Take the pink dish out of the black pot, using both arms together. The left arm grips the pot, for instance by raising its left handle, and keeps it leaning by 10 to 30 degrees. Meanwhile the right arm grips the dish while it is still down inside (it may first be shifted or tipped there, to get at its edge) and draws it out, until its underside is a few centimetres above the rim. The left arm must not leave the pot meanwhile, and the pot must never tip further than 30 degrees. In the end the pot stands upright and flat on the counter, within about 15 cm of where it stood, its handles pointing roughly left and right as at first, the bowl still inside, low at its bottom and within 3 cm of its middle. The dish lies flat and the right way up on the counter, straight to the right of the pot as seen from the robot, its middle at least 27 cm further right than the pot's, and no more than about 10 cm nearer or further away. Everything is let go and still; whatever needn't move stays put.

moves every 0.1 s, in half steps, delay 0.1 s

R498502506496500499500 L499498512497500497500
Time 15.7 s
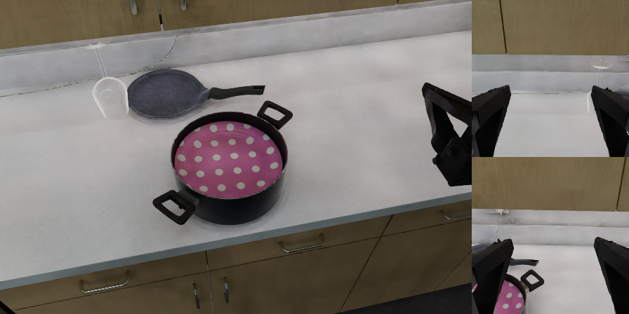C549 R557563328478496598598496521068 L413563291475496597597502525068

R495502511494500498500 L497492526493502494500
R489504526488498499500 L498486555487504486500
R482500539484496500500 L498480578480504480500
R479502550476496498491 L503484608474506475500
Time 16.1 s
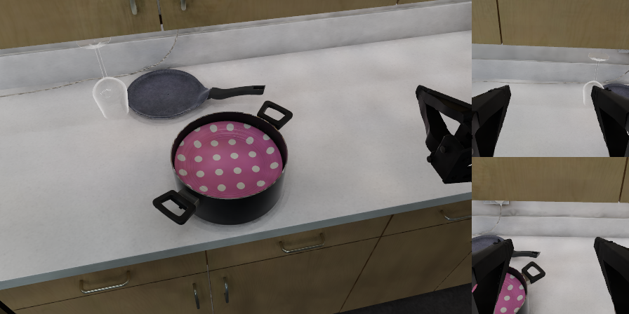C549 R556566330478503597597497522068 L412564297476505597597497525068

R475504558474496495491 L508488628468508471500
R472510561472496495490 L518502639464508470500
R470512560470496496495 L524510640465508468500
R472516561470498496493 L533522637464508470500
